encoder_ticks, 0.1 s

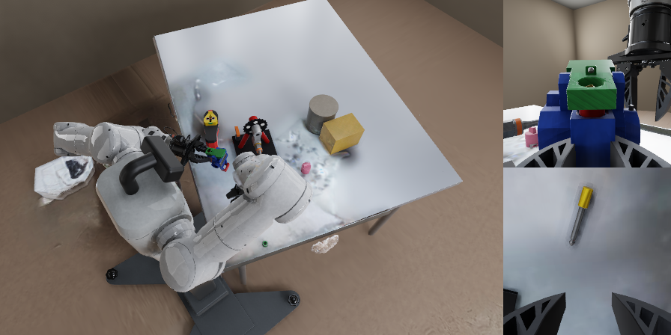R joints 45 -80 -56 -125 -71 -22 -5, 282 -2 122, 4 22 -98, -100 9 -2, 34. L joints -43 38 85 -104 -52 -41 -53, 264 187 136, 52 -85 13, -85 -53 -4, 25. Camera -6 -449 1199, 30 41 -86, 81 -59 0
2565,1135,1412,629,1246,1794,1986,34,1560,2486,3011,868,1459,1582,1445,25

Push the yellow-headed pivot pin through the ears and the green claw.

2554,1146,1394,616,1253,1805,2010,33,1560,2486,3011,868,1459,1582,1445,0
